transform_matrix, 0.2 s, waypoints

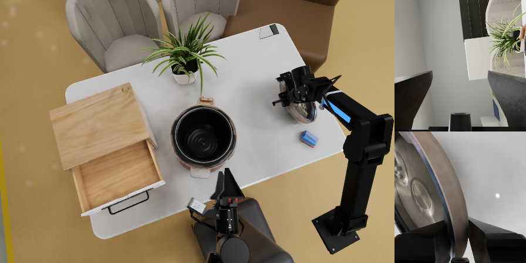R 500 -364 152, 25 -5 -97, 7 100 -4, 16. L 298 61 453, 93 -36 -1, 4 12 -99, 70. Camera 271 151 1064, 26 -11 -96, -39 -92 0
right matrix: -0.966 0.067 0.248 0.500 0.055 0.997 -0.052 -0.364 -0.251 -0.037 -0.967 0.152; gripper: 0.016
left matrix: -0.363 0.037 0.931 0.298 -0.924 0.118 -0.364 0.061 -0.123 -0.992 -0.009 0.453; gripper: 0.070

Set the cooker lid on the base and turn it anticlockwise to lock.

right matrix: -0.947 0.163 0.275 0.519 0.230 0.946 0.230 -0.367 -0.223 0.281 -0.933 0.189; gripper: 0.000
left matrix: -0.363 0.036 0.931 0.298 -0.924 0.115 -0.364 0.060 -0.121 -0.993 -0.008 0.453; gripper: 0.071
